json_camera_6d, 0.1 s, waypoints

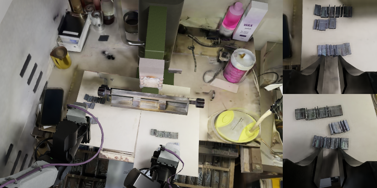R 83 221 871, 25 -56 79, 96 23 -14, 28. L -205 107 921, 15 -55 82, 98 17 -6, 25. Camera 901, 2 -43 -90
{"right": {"position": [0.083, 0.221, 0.871], "rotation": [0.106, -0.795, -0.598, 0.963, 0.232, -0.137], "gripper": 0.028}, "left": {"position": [-0.205, 0.107, 0.921], "rotation": [0.106, -0.818, -0.566, 0.983, 0.171, -0.063], "gripper": 0.025}}

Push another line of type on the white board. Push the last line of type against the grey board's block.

{"right": {"position": [0.077, 0.220, 0.875], "rotation": [0.144, -0.810, -0.568, 0.968, 0.234, -0.087], "gripper": 0.029}, "left": {"position": [-0.199, 0.094, 0.932], "rotation": [0.165, -0.823, -0.543, 0.963, 0.254, -0.092], "gripper": 0.026}}
